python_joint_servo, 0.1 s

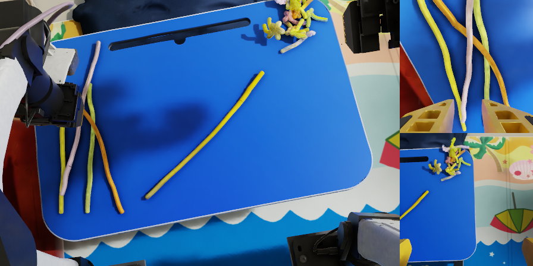R joints -12 76 97 -84 -5 -11, 269 -271 303, 47 -1 -89, 0 -100 1, 94. L joints -2 95 71 -67 1 11, 290 221 90, -1 -1 -100, -22 -98 1, 23. Camera 5 2 847, 28 -1 -96, -15 -99 -4
right.servo_j([-0.209, 1.323, 1.698, -1.471, -0.085, -0.189])
right.gripper.move(0.094)
left.servo_j([-0.038, 1.665, 1.239, -1.162, 0.011, 0.194])
left.gripper.move(0.023)

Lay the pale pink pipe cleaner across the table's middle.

left.servo_j([-0.037, 1.670, 1.211, -1.134, 0.013, 0.198])
